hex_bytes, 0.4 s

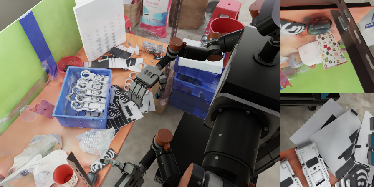R 56 987 698, 3 99 -11, 96 0 28, 83, tips -100 -51 144, -128 -153 145, -99 -167 142, -71 -184 139. L -167 891 237, -84 33 42, -33 30 -90, 144, tips -105 35 147, -157 205 127, -127 222 126, -95 234 127. Camera 1039, 0 80 59, 100 0 0

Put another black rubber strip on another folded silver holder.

81683186D8237F57FD5B77FF80E8067DB7CD7FD7DD7CB7FF7DF7CA80080080080080080080000E800800800800800800800800800800800800
